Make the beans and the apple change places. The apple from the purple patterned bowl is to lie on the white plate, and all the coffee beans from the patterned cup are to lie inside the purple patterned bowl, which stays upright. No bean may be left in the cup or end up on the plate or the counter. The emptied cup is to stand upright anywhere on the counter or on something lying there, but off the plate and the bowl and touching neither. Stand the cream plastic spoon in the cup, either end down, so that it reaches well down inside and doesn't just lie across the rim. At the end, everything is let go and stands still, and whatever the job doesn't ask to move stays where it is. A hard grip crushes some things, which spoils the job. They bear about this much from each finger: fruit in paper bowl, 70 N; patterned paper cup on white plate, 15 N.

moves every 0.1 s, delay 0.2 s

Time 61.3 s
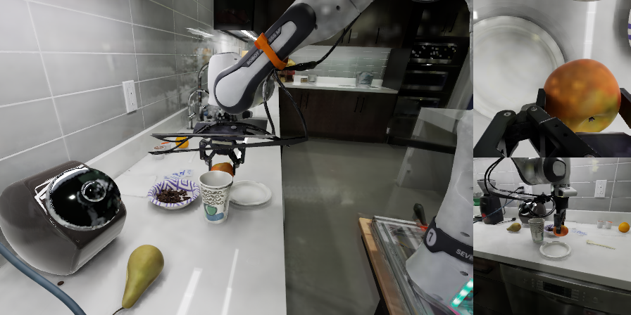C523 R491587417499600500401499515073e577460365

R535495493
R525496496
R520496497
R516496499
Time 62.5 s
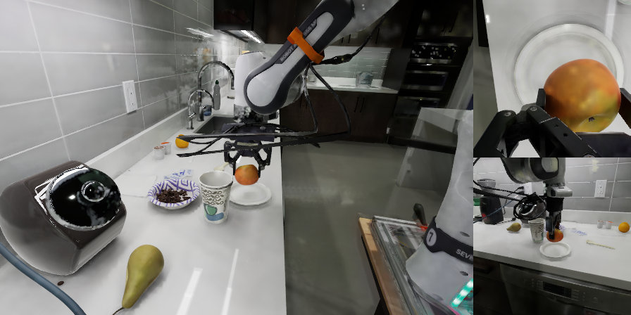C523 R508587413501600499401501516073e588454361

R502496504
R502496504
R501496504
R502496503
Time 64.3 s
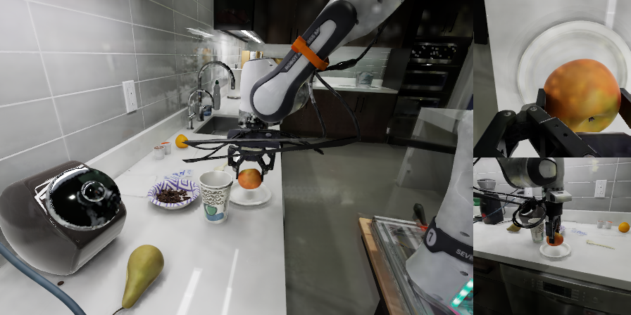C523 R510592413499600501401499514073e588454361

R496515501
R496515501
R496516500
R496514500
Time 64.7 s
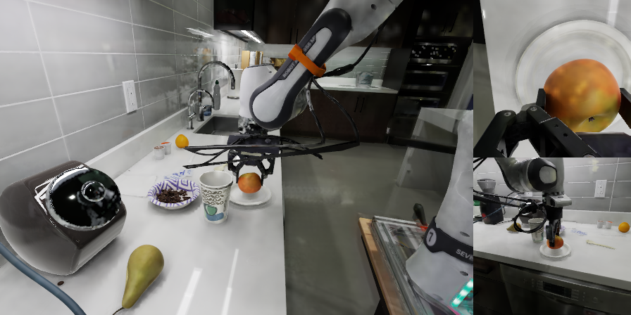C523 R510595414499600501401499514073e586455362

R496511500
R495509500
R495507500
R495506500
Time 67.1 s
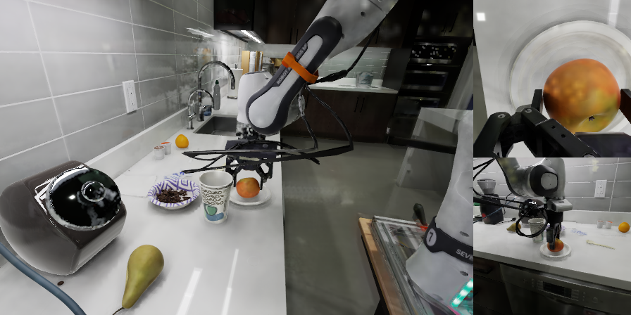C523 R509598414499600499401499515089e582457364

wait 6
R501487499497500500500
R501473499494500501500
R496458513490501502500
R492446528487503503500
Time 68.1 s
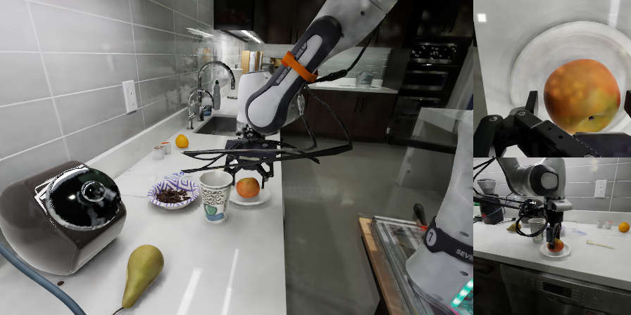C523 R509597413500600497401500515089e584456364

R490455541489504504500
R488470548491505503500
R488486550493505502500
R489499537495504501500
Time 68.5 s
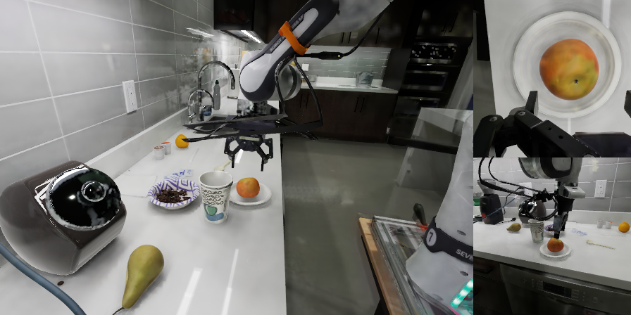C523 R507582422495599485402498519089e587455366

R487505539495504500500
R485507542495504500500
R484505549494505500500
R487505542496504500500
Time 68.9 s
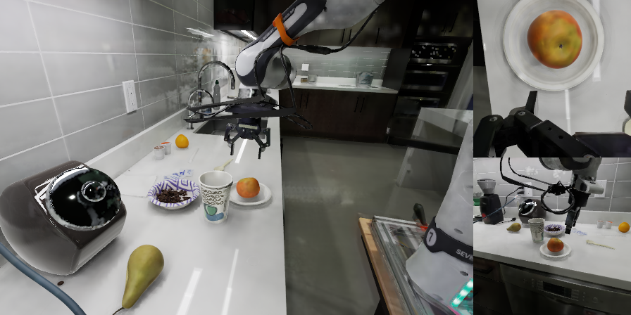C523 R506580432493598480403498523089e584458371

R487507545496505500471
R486508546495505500471
R484508551494505500475
R487508543496504500485
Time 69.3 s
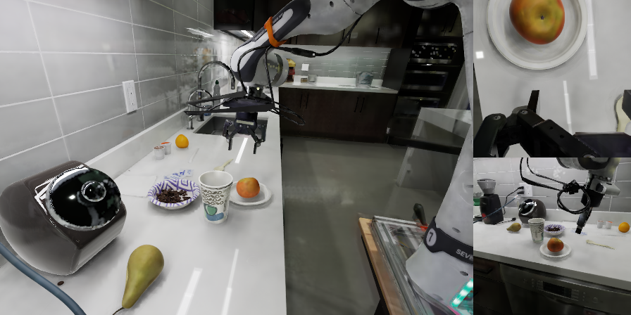C523 R503580443490596475404497528076e580464378

R487511546496504500494
R486514547495505500500
R484514551495506500500
R487514543496504499500
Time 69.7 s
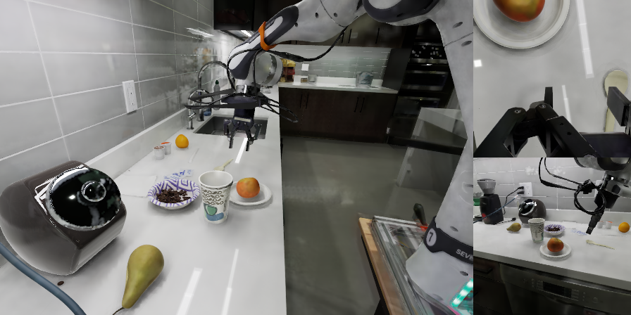C523 R501581455487594470405497532060e576472386

R487515544496504499500
R486515542496504499500
R485515541496505500500
R486515538497505499500
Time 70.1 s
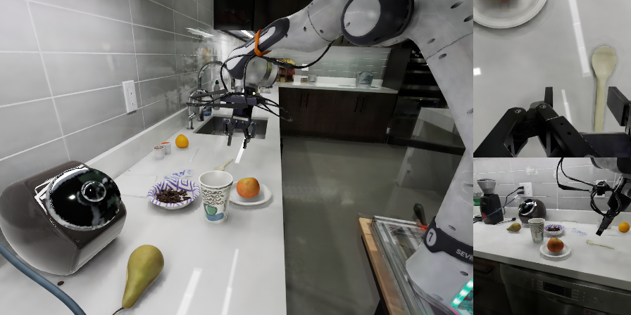C523 R499583466485593465406498535060e573481395

R488514533498505499500
R488512528498505498500
R489510523499504498500
R489509520499504498500
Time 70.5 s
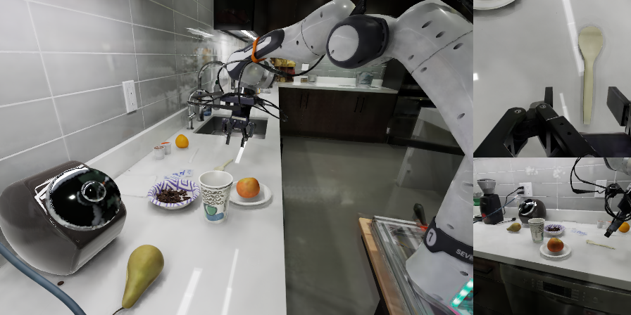C523 R497585474483591462407498537060e572492402

R490509518499504498500
R491509516499505498500
R492509516499505498500
R493509515500505498500
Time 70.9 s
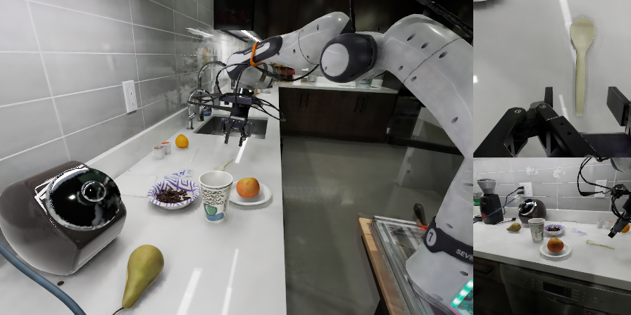C523 R496586478482590461408498538060e571499406

R494508512500504498500
R494508509500504498500
R494507506501503498500
R495506505501503497500
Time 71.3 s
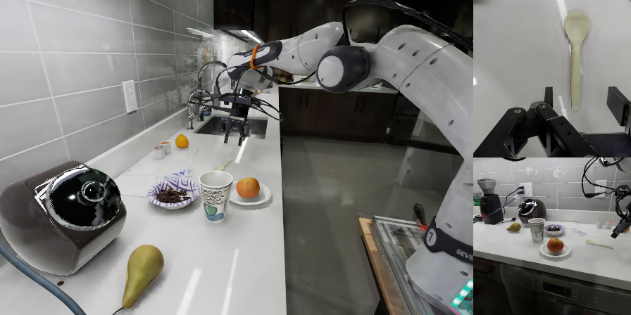C523 R495586481481590460408498539060e571505408

R496506503501503497500
R496506503501503497500
R497506503501503497500
R498505502501502498500
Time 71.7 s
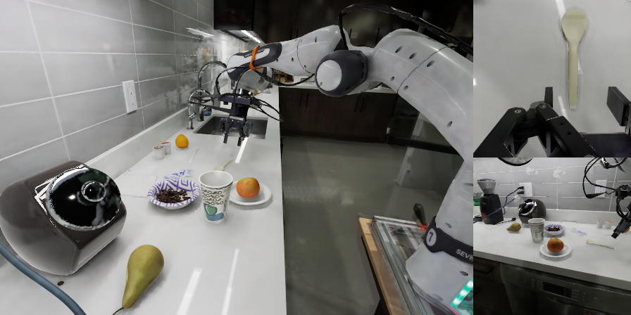C523 R494587481481590460409498540060e571507409

R499503501
hold
hold
R502499501
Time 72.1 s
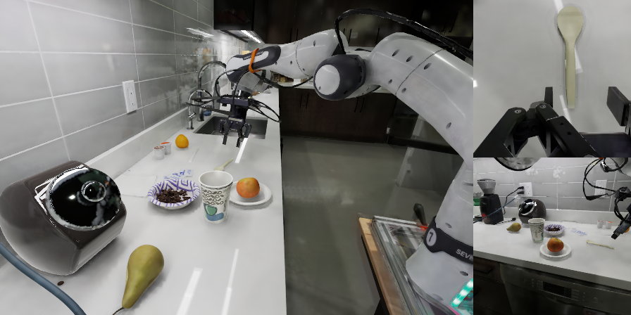C523 R493588482481590460409499542060e571509409

R503500501
R503500501
R503500501
hold
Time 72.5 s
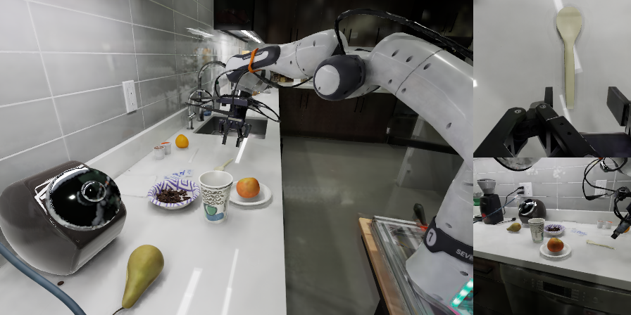C523 R493588482481590461409499542060e570509409

hold
hold
hold
R499507496500500500476
R499514494500500500476
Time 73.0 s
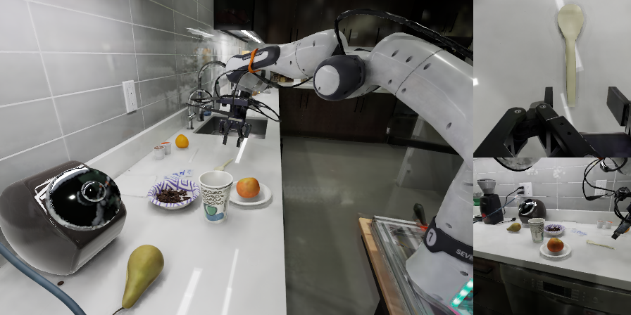C523 R494588482482590461409500542060e570509409

R498523493500500500480
R499527493500500500490
R500526494
R500522496
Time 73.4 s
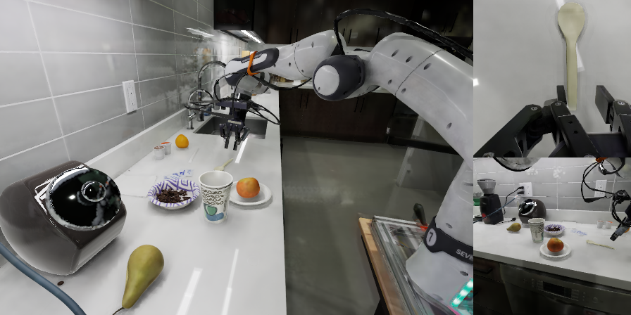C523 R493593480482590461410501543036e570509408

R500519498
R500516499
R499515500
R499515501
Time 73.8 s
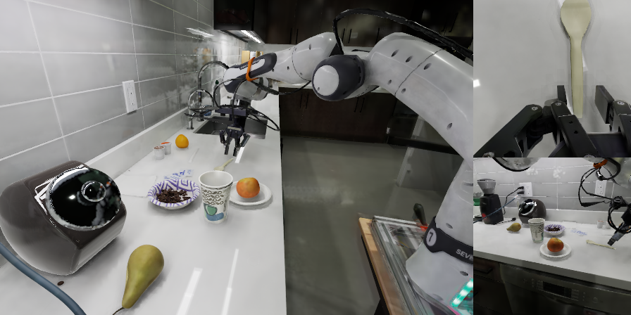C523 R494598479483591461410502543037e569509408

R498515501
R498516501
R497514501
R497511501
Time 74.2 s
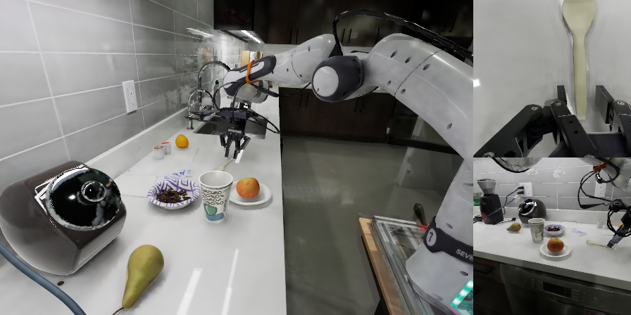C523 R494601479483591461410502543037e569510408

R497508501
R497506501
R497505501
R497505501
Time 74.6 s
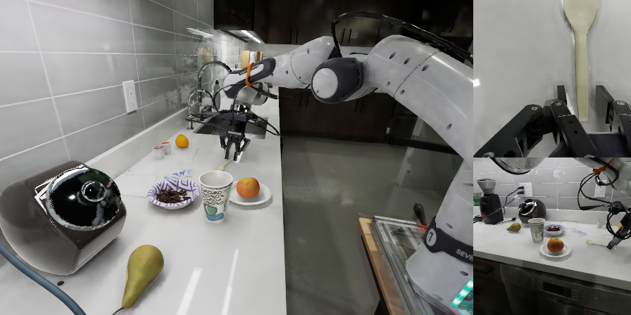C523 R494602479483591461410502543037e569511408

R497504500
R497502499
R497501499
R497501499
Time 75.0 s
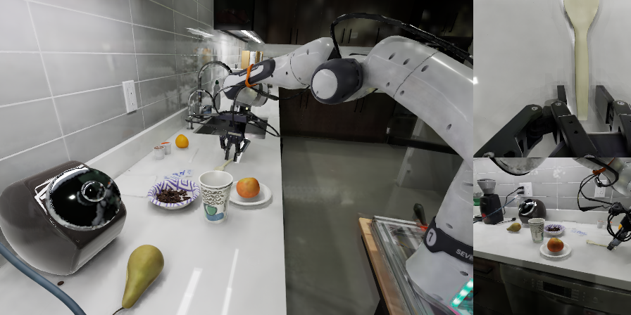C523 R494603480483591462409501542037e569511408

R498501499
hold
hold
hold
hold
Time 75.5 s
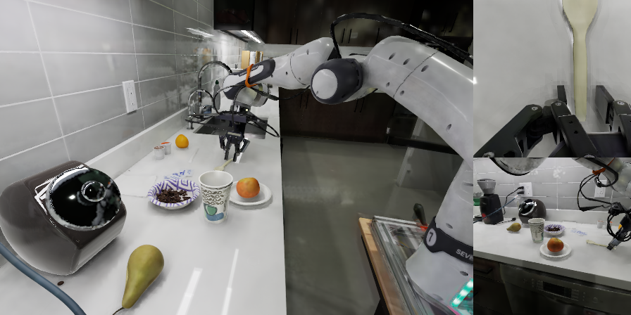C523 R493603479483591462409500542037e569511408

hold
hold
R501501501500500500464
R501501501500500500464
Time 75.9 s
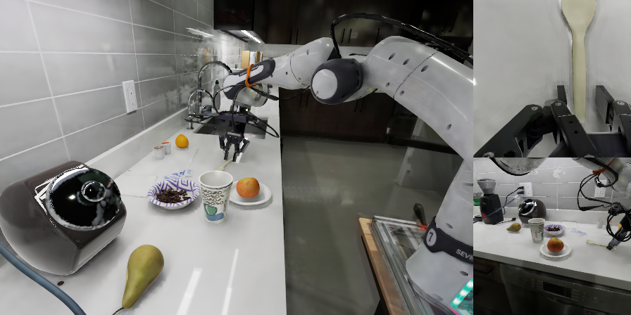C523 R493603479482590461409500542037e569511408

R502501500500500500467
R502501500500499500477
R502502499500499499487
R502502499500499499488
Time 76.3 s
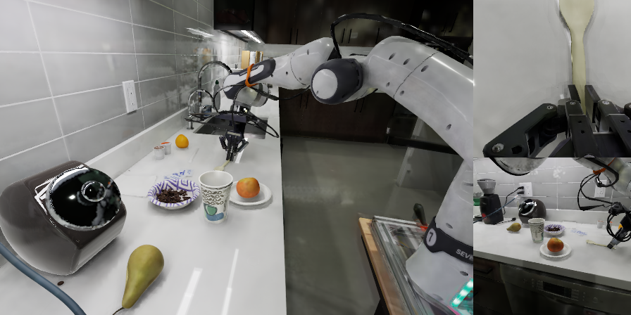C523 R493603480481590461409499542013e569511408

R502502499500500499488
R502502499500500499488
R502502499
R502502499
R502502499
R502502499
R502489499
R502476498
R501456489505500497490
R501437480509500495490
R502424465515500492490
R507438466513500491490
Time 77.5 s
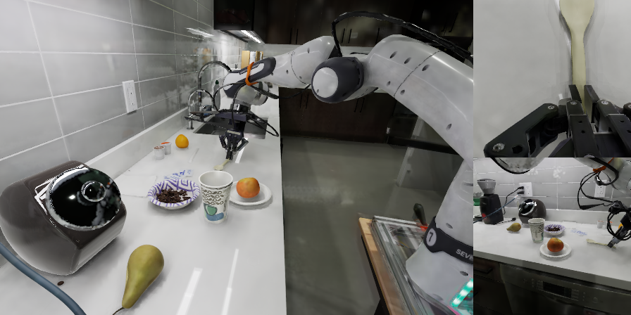C523 R491598480480591464409497542012e568505405

R513440457515501489490
R518442453517502488490
R521440450520502487490
R519434445521502488490
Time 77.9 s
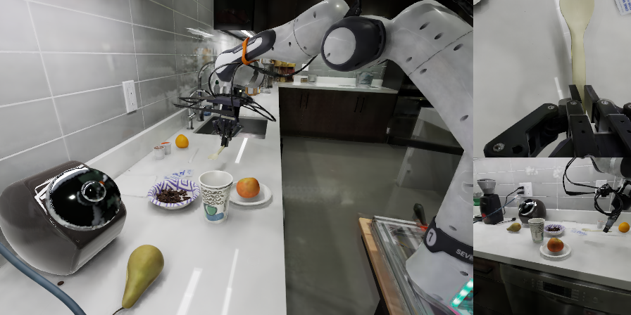C523 R487581471487597478408497540012e567486393

R519448456515502491490
R520448457515503492490
R522448459518503491490
R520443456521503490490
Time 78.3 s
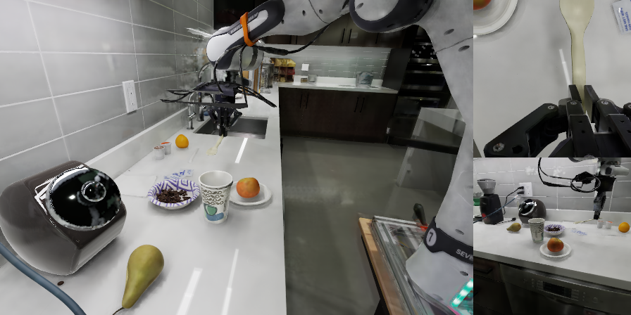C523 R487566458497600495408499539012e570470378

R515441446523502490490
R513441440524502491490
R515451442522502492490
R518461447520503492490
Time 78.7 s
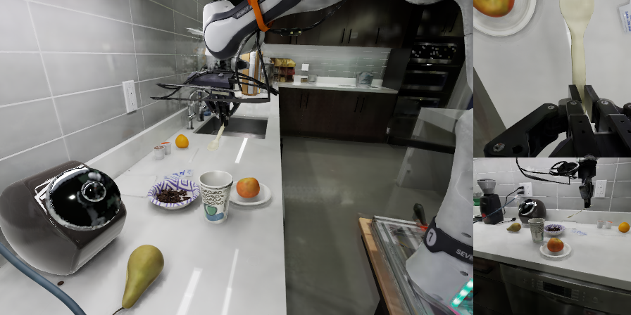C523 R487551445508598518408500539012e576461366

R520468455518503492490
R520474458517503492490
R518477458517503493490
R516478457517503493490
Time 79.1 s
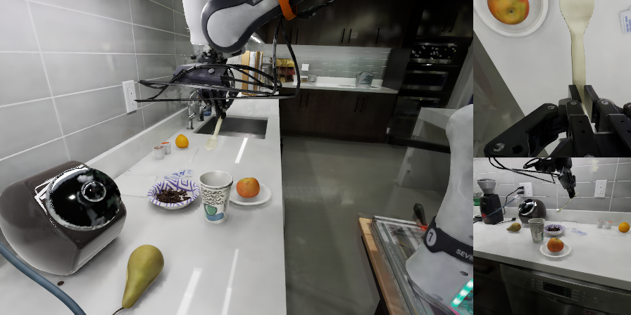C523 R486543429515592536408500539012e582455356

R515480456517503493490
R514482456517503493490
R513484456518503493490
R513485472514503496490
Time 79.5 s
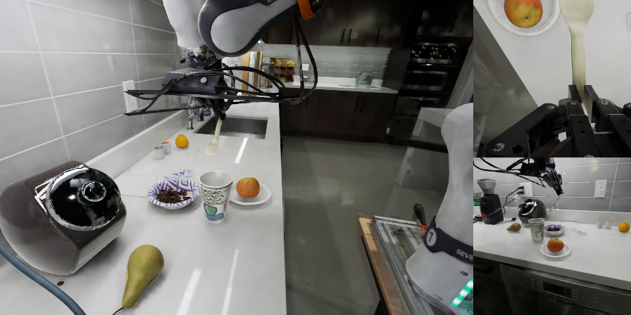C523 R486541414521585549408501539012e584454351

R512487475513502496490
R512487479513503496490
R512488479513503496490
R509489479512503497490
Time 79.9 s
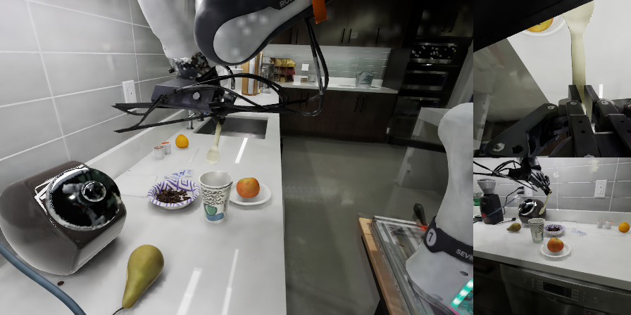C523 R487540402525578558408501539012e583454348

R507490483511502497490
R506490489510502497490
R506489494509502498490
R506488496509503498490
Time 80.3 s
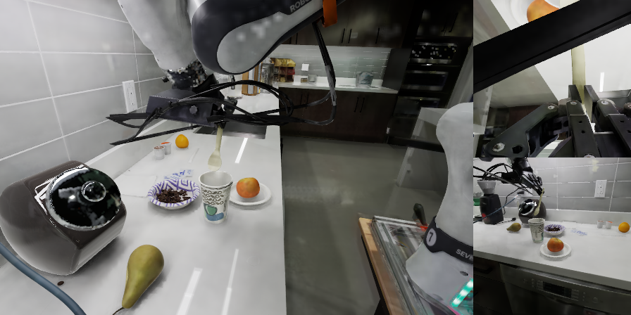C523 R487540394528572563408501539012e582454345

R505487497508503499490
R504487497508503499490
R503487497508502499490
R503486498508502499490
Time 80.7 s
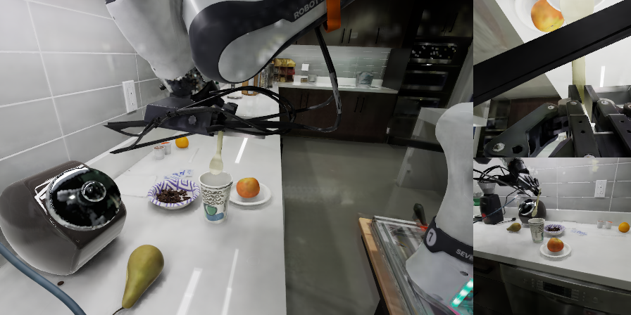C523 R488541391529570566408501539012e581455344

R503486500507502499490
R503486503506503500490
R502485505505503500490
R502485506505503500490
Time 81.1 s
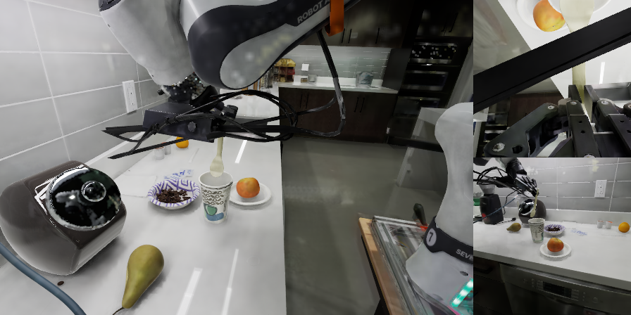C523 R488541389529568568408502539012e581455343

R502485506505502500490
R502485506505502500490
R501488504504502500490
R500492502
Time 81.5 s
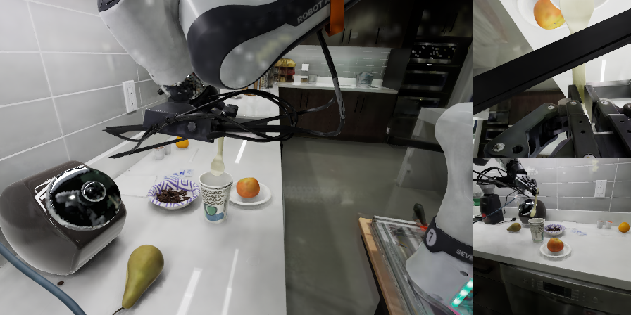C523 R489540390530566569408501540012e580455343

R500496501
hold
hold
hold
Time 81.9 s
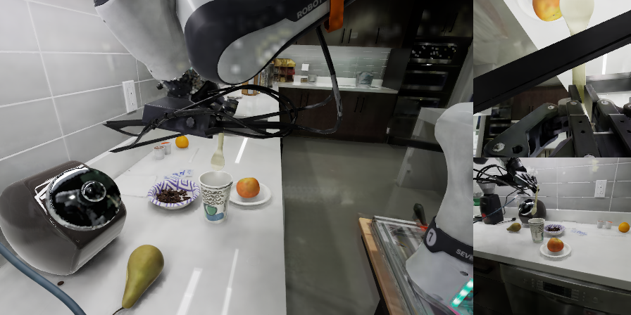C523 R489537390531565570409500541012e580455343

hold
hold
hold
hold
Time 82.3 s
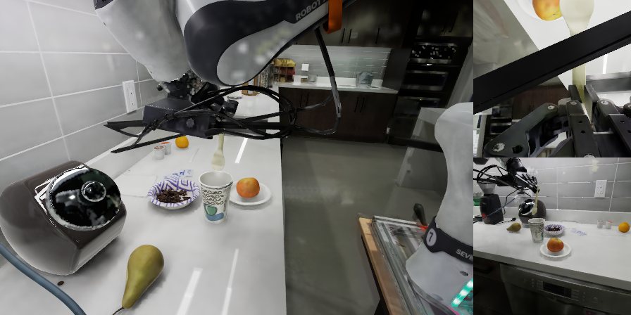C523 R489538390531564570409500541012e579456343

R500512500
R500524500
R500539500
R500550500
R500551501
R501549501
R501543501
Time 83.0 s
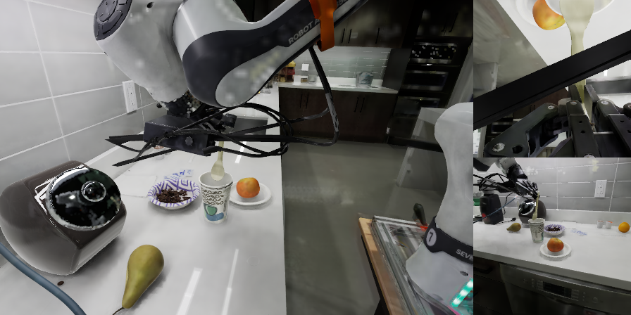C523 R488548390533563570409501542012e576458342

R501536501498499502490
R501531501498499502490
R501525502498499502490
R502522502498499503490
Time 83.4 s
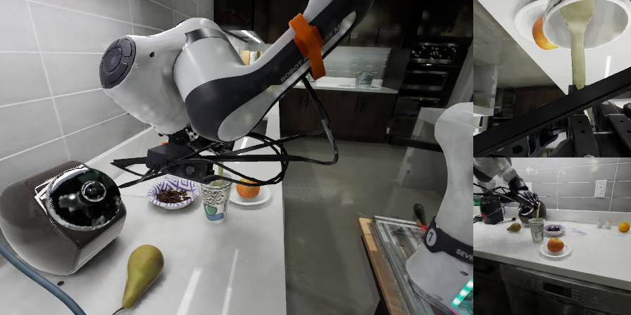C523 R488559390533563570409501542012e571460342

R502519502498498503490
R502517502498498502490
R502516502498499502490
R502516501
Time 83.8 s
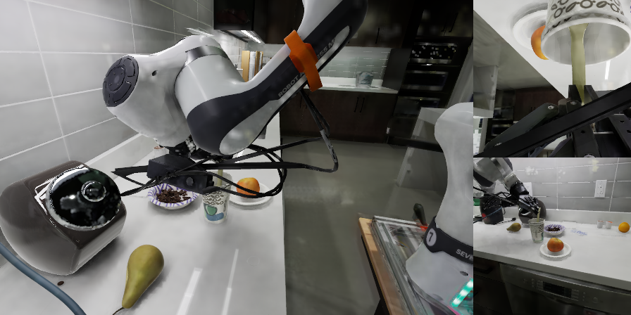C523 R488564390533563571409501542012e570461342

R502517501498499502490
R502515502498499502490
R502512502498499502490
R502509502498499502490
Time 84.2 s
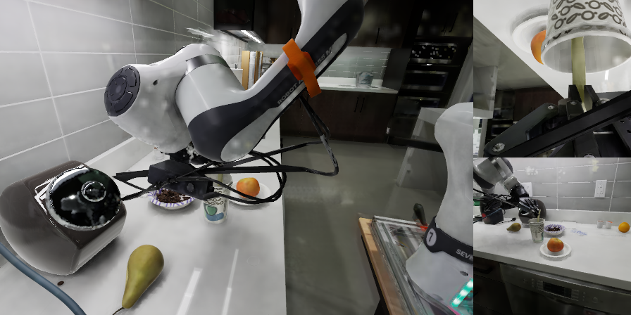C523 R488567390533563571409500542012e569462342

R502507502498499502490
R502506502498499502490
R502505501
R503503500
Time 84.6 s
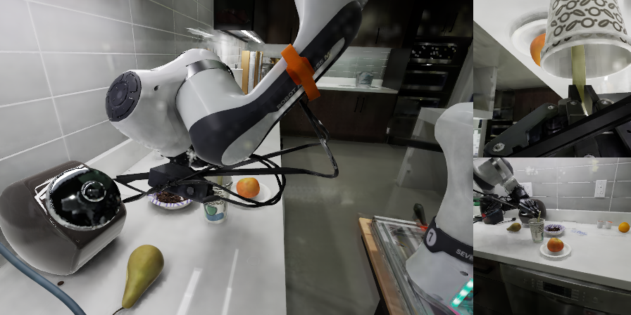C523 R488568390532563570409500542012e568462342

R502500499
R502498498
R502497498
R501497498
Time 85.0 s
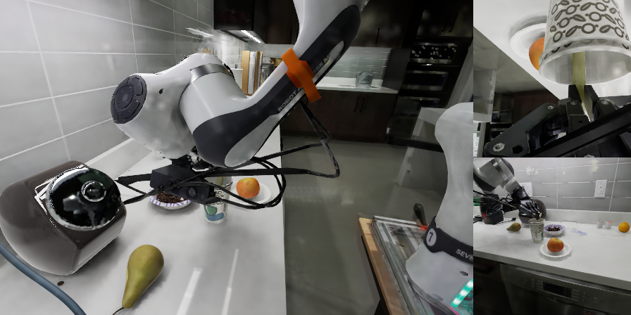C523 R488570391532564570409500541012e568462342

R501498499
hold
hold
hold
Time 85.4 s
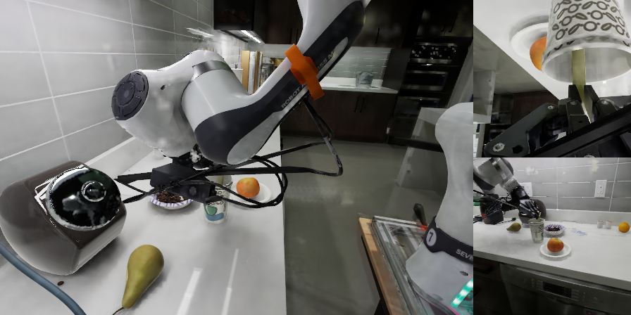C523 R489569390531565570409499541012e569462342

hold
R499500500500500500538
R499500500500500500538
R499500500500500500536
R499500500500500500527
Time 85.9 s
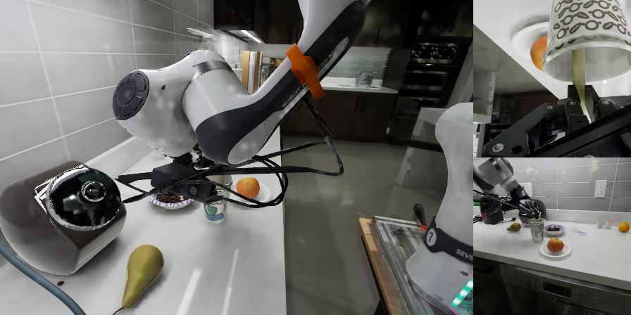C523 R489569390531565570409500541023e569462342

R499500500500500500518
R499500500500500500509
hold
hold
